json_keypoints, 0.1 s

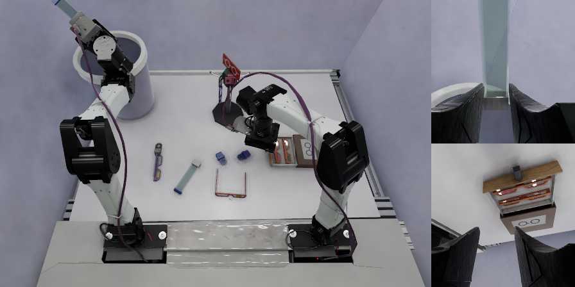R 286 -160 122, 0 -14 -99, 95 -31 4, 45. L 561 431 387, 68 68 29, 57 -73 39, 30. Camera -112 42 851, 49 0 -87, -1 -100 0
{"right": {"points": [285.4, -143.6, 241.0, 254.8, -150.2, 120.7, 316.2, -170.0, 123.6]}, "left": {"points": [479.7, 349.2, 352.4, 574.9, 412.7, 396.4, 546.6, 448.9, 376.9]}}

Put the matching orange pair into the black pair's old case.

{"right": {"points": [287.2, -164.8, 254.8, 259.8, -159.3, 133.6, 314.5, -195.5, 137.4]}, "left": {"points": [479.7, 349.2, 352.4, 566.4, 423.5, 390.6, 555.1, 438.1, 382.8]}}
